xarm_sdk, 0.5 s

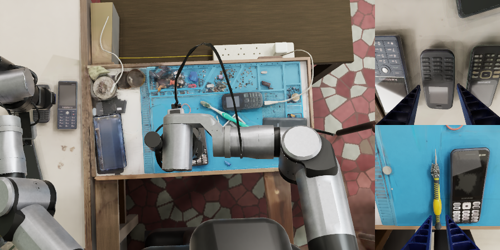R 272 60 41, 0 -1 -100, 5 -100 1, 22. L 430 445 26, -5 -1 -100, 2 100 -1, 55. Camera 225 52 1417, 9 -1 -100, -4 -100 0
right.set_servo_cartesian([271.6, 59.6, 41.5, 179.7, -0.2, 2.7])
right.set_gripper_position(178)
left.set_servo_cartesian([429.6, 445.3, 26.5, -179.3, -2.6, 178.5])
left.set_gripper_position(455)

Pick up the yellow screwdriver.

right.set_servo_cartesian([270.6, 60.5, 21.7, 179.7, -0.1, 2.8])
left.set_servo_cartesian([430.5, 445.3, 57.8, -179.1, -2.4, 178.5])
left.set_gripper_position(461)
